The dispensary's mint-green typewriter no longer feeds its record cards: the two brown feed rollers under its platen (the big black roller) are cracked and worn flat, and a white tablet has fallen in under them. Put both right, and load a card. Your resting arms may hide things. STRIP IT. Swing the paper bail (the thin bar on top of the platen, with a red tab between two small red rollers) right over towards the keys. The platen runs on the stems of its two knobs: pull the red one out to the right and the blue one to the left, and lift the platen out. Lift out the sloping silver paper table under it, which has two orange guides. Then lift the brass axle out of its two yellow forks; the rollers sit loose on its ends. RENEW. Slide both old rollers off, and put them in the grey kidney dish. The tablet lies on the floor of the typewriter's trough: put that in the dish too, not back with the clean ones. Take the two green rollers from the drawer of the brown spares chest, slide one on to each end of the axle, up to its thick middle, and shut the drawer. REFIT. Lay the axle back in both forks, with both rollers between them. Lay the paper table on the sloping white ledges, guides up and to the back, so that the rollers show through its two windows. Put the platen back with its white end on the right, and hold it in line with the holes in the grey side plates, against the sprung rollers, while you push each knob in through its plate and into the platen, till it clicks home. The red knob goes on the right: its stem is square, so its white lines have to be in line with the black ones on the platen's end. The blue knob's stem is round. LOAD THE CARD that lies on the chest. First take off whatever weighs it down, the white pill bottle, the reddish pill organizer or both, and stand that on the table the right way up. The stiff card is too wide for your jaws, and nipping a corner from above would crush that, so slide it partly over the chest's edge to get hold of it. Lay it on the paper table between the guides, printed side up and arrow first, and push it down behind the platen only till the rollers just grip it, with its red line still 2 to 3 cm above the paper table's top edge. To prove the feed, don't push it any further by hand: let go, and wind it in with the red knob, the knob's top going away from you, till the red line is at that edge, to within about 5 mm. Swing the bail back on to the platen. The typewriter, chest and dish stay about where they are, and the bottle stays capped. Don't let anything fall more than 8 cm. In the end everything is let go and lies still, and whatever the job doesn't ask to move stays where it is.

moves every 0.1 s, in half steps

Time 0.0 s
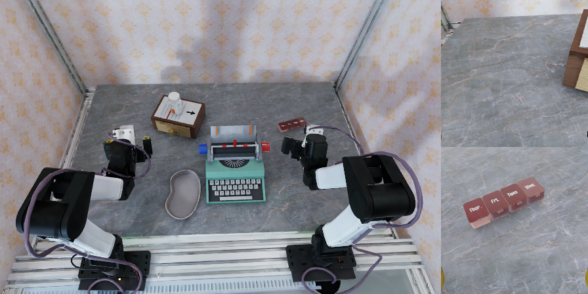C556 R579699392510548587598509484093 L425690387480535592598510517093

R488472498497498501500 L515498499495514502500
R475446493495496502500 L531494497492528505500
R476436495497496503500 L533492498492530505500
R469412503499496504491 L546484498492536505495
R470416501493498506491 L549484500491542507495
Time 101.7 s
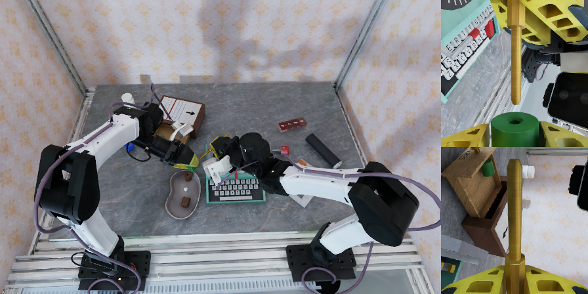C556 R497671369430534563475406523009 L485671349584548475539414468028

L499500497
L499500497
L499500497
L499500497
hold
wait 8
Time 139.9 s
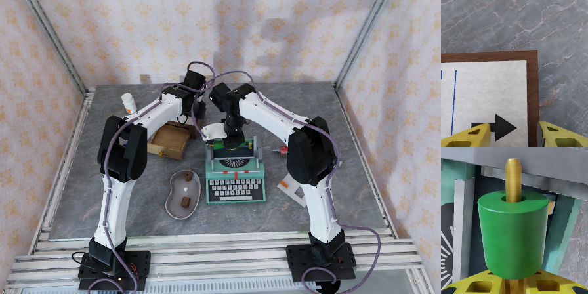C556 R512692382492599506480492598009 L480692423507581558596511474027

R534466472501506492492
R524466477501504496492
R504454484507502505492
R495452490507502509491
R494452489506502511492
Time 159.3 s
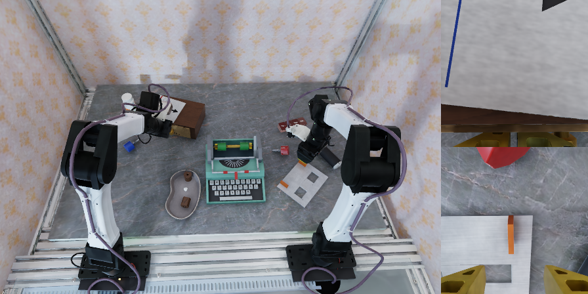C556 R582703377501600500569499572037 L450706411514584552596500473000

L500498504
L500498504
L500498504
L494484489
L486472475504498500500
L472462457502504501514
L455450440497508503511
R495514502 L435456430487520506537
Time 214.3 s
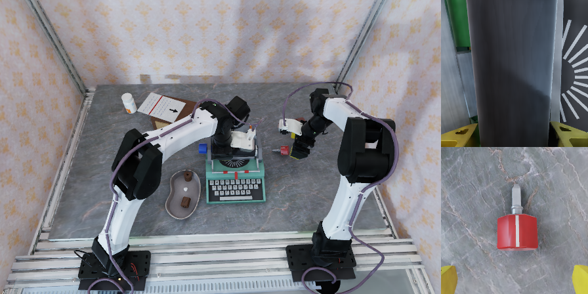C556 R570702388470595507523500597075 L508694378511597523497523403040

L503498499500500500487
L503498499501500498487
R490516505 L502498501499498497490
R481530505499498502500 L502498501500496496490
R480534507 L502498501500496496490
R478540507 L501498503500496494490
R481544505 L499500502498494493490
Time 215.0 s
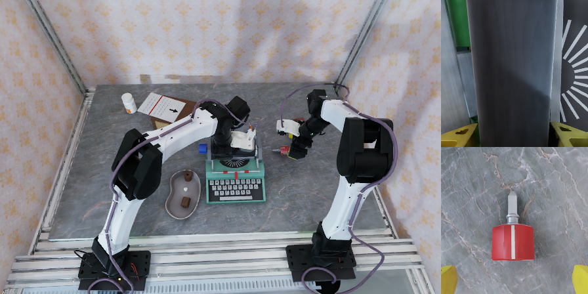C556 R569704389470595510521497598075 L508694378511597523497523403040

R484550502493500502500 L499500502499494491490
R487546501493500502500 L499498502499494491490
R487546499491500501500 L499498502499492491490
R486546497491500501500 L499498502499492491490
R486546497491500501500 L499498504499492491490
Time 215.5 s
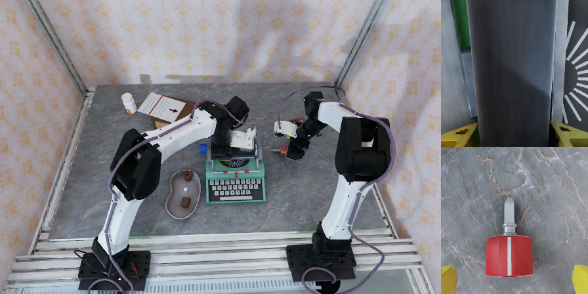C556 R567707390469595511521496598075 L508694378513596523500523403040

R487550495491502501500 L499498504499494491490
R489548496491502501500 L499500502498494493490
R491542496491502501500
R491536496491500501500
R491534495491500501500
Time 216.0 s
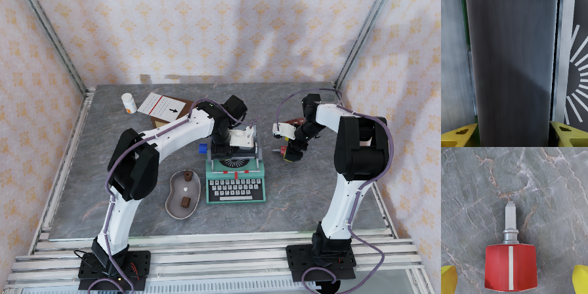C556 R566709390469595511521496598075 L508693378515596523503523403040

R491534495491500501500
R492534493489500500500
R493534491489500500500
R495528492491500501500
R497512497
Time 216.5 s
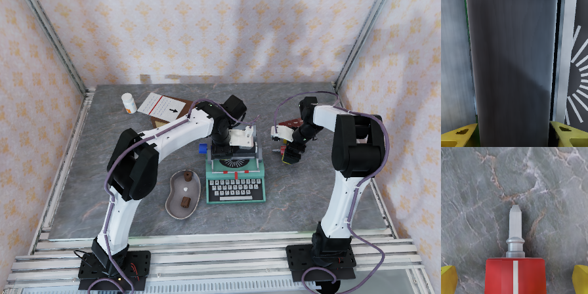C556 R566713389469595507521499598075 L508693379516596523503523403040

hold
hold
hold
hold
R499500502500500500460
R500500500500500500460
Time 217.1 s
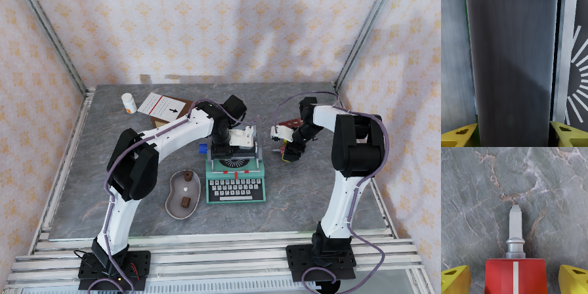C556 R566713389469595507521500598047 L508693379516596523504523403040

R499500502500500500463
R499500502500500500483
R500500500500500500487
R500500500500500500487
R500500500500500500487
R500476500
R500450500
R496432494510494506490
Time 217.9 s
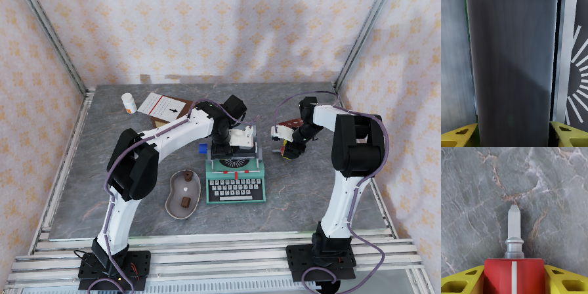C556 R566713389469595506521501598033 L508693379516596523504523403040

R492416493521490512490
R486412486533482521490
R478414479541476527490
R475426482546472531490
R475434488550470532490
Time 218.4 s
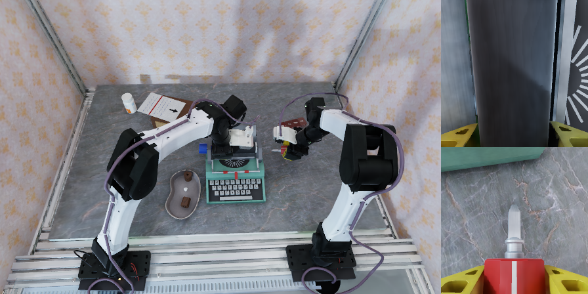C556 R562704383459590514512490599033 L508693379516596523504523403040

R472432496554468533490
R470428499558468533490
R465428502557470530490
R465432502551472528490
R466436504546476524490
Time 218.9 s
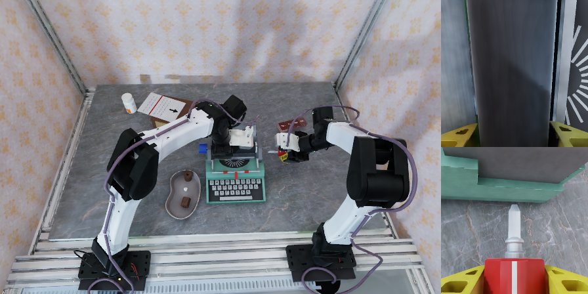C556 R557699380442578524500470596033 L508693379516596523504523403040

R474444507538482519490
R477450508531488514490
R477454510526492510490
R477458508521494508490
R474460507519494507490
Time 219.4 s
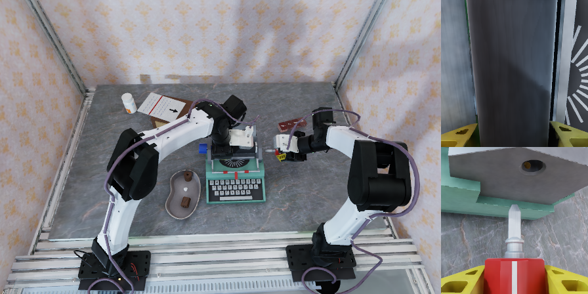C556 R554698380438573528497462593033 L508693379516596523504523403040

R472460506516496508490
R479462505514498508490
R485462505514500508490
R492462505514500508490
R493462506515500506490
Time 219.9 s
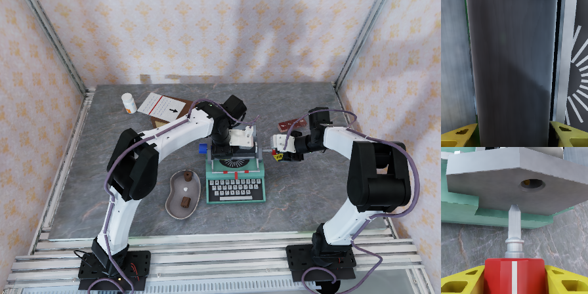C556 R552697380437573528497462592033 L508693379516596523504523403040

R493462506515498506490
R492462503513498505490
R492468503512498507490
R495480502507498505490
R496494500
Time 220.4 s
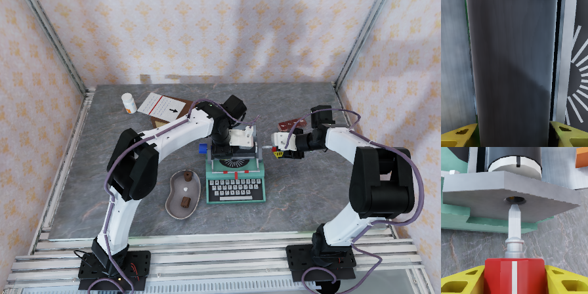C556 R551693381435569532497456590033 L508693379516596523504523403040

hold
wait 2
R496502500
R491502501500498500490
R489502502500496500490
R488504504
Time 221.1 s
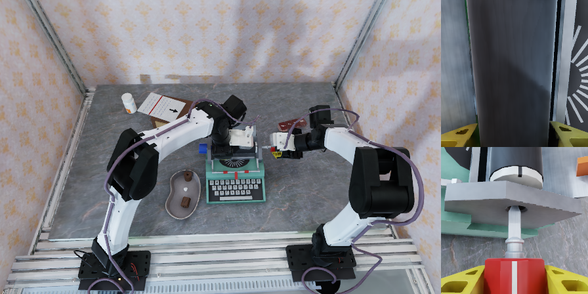C556 R550692381435569531496456590033 L508693379516596523504523403040

R492504505494498500490
R492504503489498502490
R492504503484500502490
R493506502480500503490
R494506500477500504490
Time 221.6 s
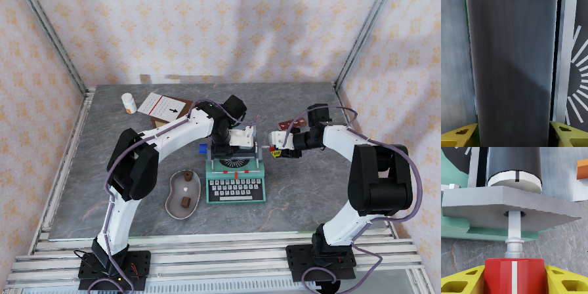C556 R549692381434570529496459591033 L508693379516596523504523403040

R494506500477502504490
R494504500480500503490
R496504499484500502490
R496502500489500502490
R497502501491500501490
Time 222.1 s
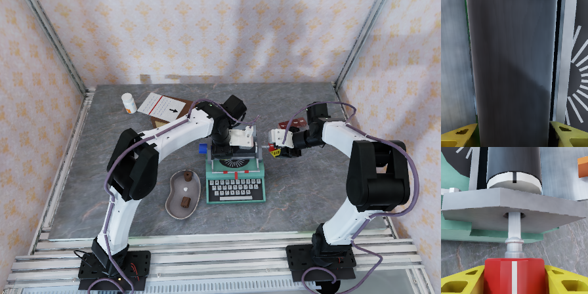C556 R549693381434571525497464593033 L508693379516596523504523403040

R487502501493500502490
R476502501493500502490
R470502501
R470502501
R474502501
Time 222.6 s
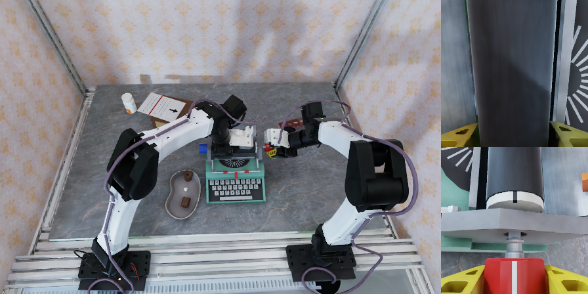C556 R545693380434571523498467594033 L508693379516596523504523403040

R482502502
R480500503
R480500501
R474500501
R476500501
